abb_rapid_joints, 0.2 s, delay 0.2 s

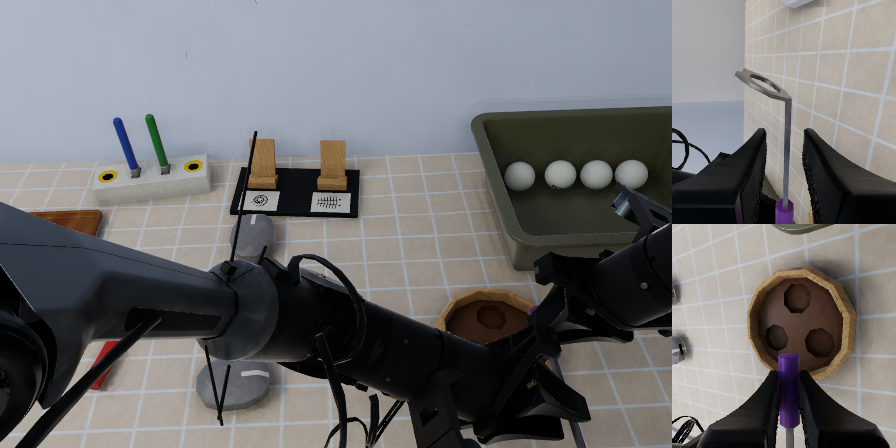R joints 7 95 -48 42 41 -16, 300 -161 90, 17 46 -87, -6 -88 -47, 15. L joints -44 117 -62 78 -46 40, 210 -144 98, -12 -89 -43, -6 44 -89, 24. Camera 10 27 525, 70 1 -71, -1 -100 -2
T_ROB_R: MoveAbsJ [6.9,94.7,-48.0,41.8,41.1,-16.3], vmax, fine, tool0;
T_ROB_R: g_MoveTo 14.6;
T_ROB_L: MoveAbsJ [-44.2,117.0,-62.0,78.2,-46.0,39.7], vmax, fine, tool0;
T_ROB_L: g_MoveTo 24.2;

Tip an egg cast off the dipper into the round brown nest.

T_ROB_R: g_MoveTo 0.0;
T_ROB_L: MoveAbsJ [-45.6,118.5,-63.3,76.0,-44.1,41.0], vmax, fine, tool0;
T_ROB_L: g_MoveTo 20.5;
